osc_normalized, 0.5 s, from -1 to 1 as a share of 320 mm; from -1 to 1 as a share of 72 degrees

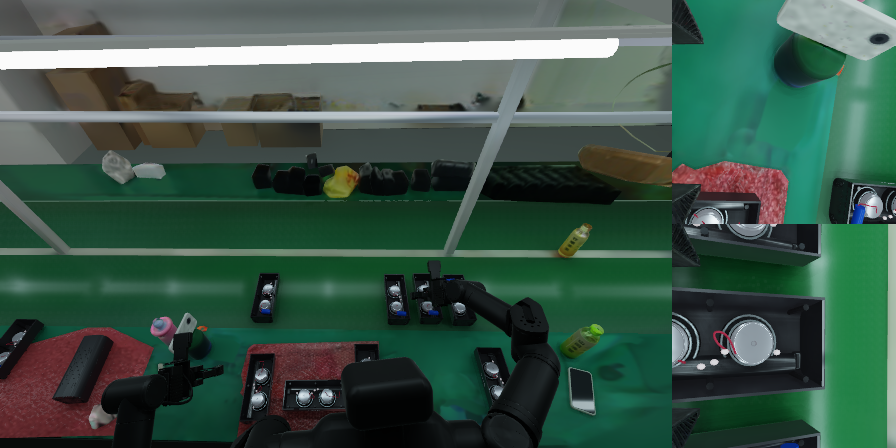R 594 -316 56, 43 -3 -90, -6 -100 1, 108. L 287 528 175, 42 5 -91, 11 -99 0, 108. Camera -75 70 1246, 69 0 -73, -3 -100 -3

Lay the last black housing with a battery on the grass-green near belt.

[-0.341, -0.142, 0.106, 0.003, 0.019, -0.003, -1.00, 0.000, 0.000, 0.000, 0.000, 0.000, 0.000, -1.00]
